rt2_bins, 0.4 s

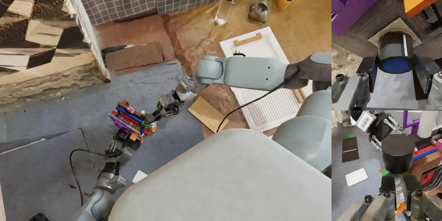R 335 -60 251, -4 85 -53, 100 5 0, 10. L 369 64 160, 70 -60 -38, -66 -34 -67, 43. Camera 98 18 1202, 25 -15 -96, -52 -85 0

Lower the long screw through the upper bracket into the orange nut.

0 128 128 127 130 127 128 255 128 128 128 128 128 128 181
